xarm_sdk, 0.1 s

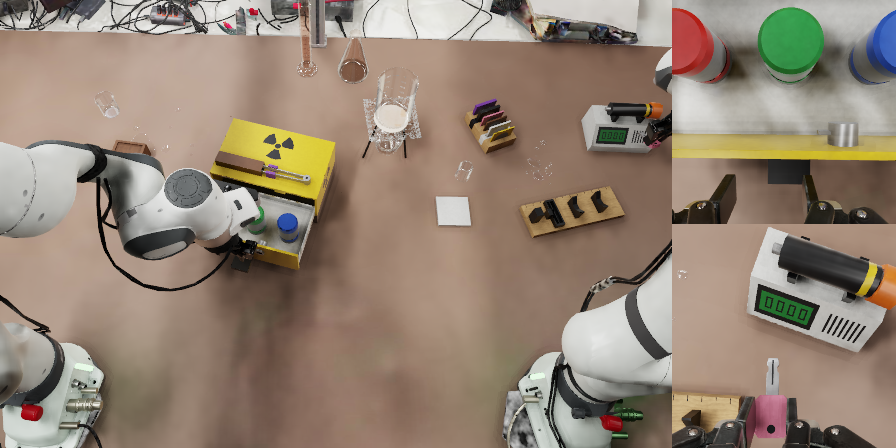R 544 -785 164, 11 4 -99, 32 -95 -1, 25. L 251 180 115, 12 -3 -99, -25 -97 0, 51. Camera -198 -30 1184, 44 -1 -90, 2 -100 2
right.set_servo_cartesian([543.6, -785.1, 163.7, -179.7, -7.0, 18.8])
right.set_gripper_position(242)
left.set_servo_cartesian([251.0, 180.3, 114.5, 180.0, -6.9, -14.3])
left.set_gripper_position(487)

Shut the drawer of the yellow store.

right.set_servo_cartesian([525.4, -741.5, 173.4, -179.8, -5.1, 15.0])
right.set_gripper_position(0)
left.set_servo_cartesian([258.9, 180.5, 108.2, 180.0, -7.7, -14.3])
left.set_gripper_position(484)
